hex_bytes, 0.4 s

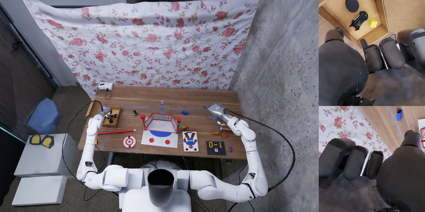R 349 1104 693, -11 91 41, 26 42 -87, 64, tips -47 -125 238, -48 -203 238, -13 -139 139, 5 -144 129, 24 -149 124. L -440 1296 786, -5 99 9, -27 -10 96, 41, tips -59 143 226, -58 192 226, -25 148 130, -6 152 122, 13 163 111. Camera 1426, -1 82 57, 100 1 0

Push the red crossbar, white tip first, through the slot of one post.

80080080080080080052E8008008008008008008008008008008008008008008008BA40A98E7FB520843978800800800800800800800800800800800800800800800
